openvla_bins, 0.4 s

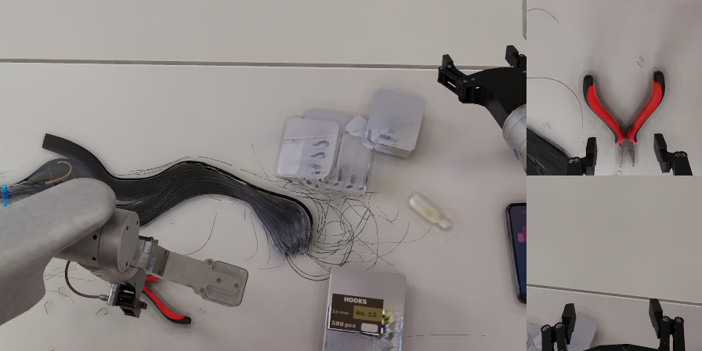R 257 -134 922, -15 -60 79, 99 -15 7, 71. L -152 132 996, 7 29 95, -21 94 -27, 57. Camera 1036, 0 -29 -96

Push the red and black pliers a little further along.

128 128 128 128 128 128 255 128 131 139 128 128 128 203
